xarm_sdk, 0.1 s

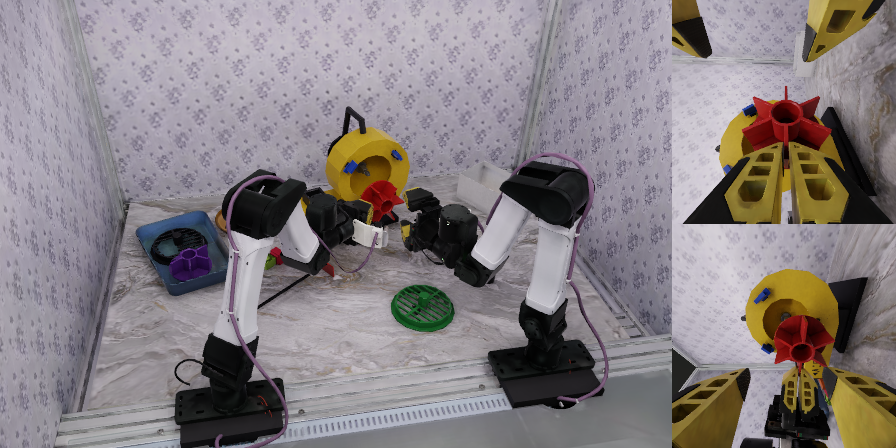R 345 -109 175, 95 30 0, 0 0 -100, 71. L 390 -35 151, 67 -74 -7, -8 3 -100, 4. Camera -735 226 941, 80 -13 -58, -16 -99 0
right.set_servo_cartesian([344.7, -109.2, 174.6, -90.0, 0.0, -72.7])
right.set_gripper_position(653)
left.set_servo_cartesian([390.2, -34.9, 151.4, -94.3, -2.3, -137.9])
left.set_gripper_position(36)

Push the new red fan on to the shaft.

right.set_servo_cartesian([344.8, -109.1, 174.8, -90.0, 0.1, -72.7])
right.set_gripper_position(660)
left.set_servo_cartesian([393.9, -51.6, 172.6, -91.3, -0.4, -140.3])
left.set_gripper_position(0)
